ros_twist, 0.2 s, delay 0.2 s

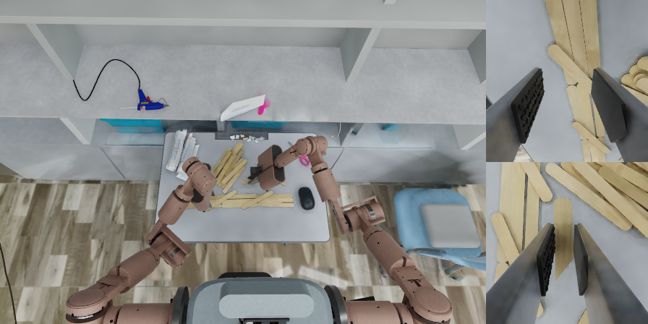R 514 -15 66, -3 49 -87, 100 4 -1, 15. L 427 154 74, -2 -10 -99, 98 -19 0, 41. Camera 27 51 1311, 42 -2 -91, -1 -100 2

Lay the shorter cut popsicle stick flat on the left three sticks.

right_twist: {linear: {x: -0.178, y: 0.190, z: -0.004}, angular: {x: 0.05, y: -0.03, z: -0.52}}
right_gripper: {position: 0.012}
left_twist: {linear: {x: 0.000, y: 0.000, z: 0.000}, angular: {x: 0.00, y: 0.00, z: 0.00}}
left_gripper: {position: 0.042}
